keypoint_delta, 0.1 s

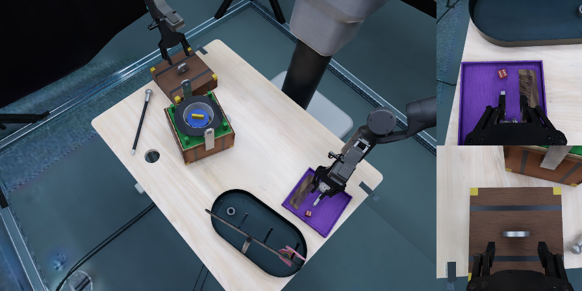R -133 760 713, 30 87 -40, -80 0 -61, 61. L 288 813 254, -42 78 -46, -74 -1 67, 21. Camera 879, 0 90 45, 100 0 0

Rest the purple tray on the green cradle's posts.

R500500500503500503496500497 L507505498498499498505499493
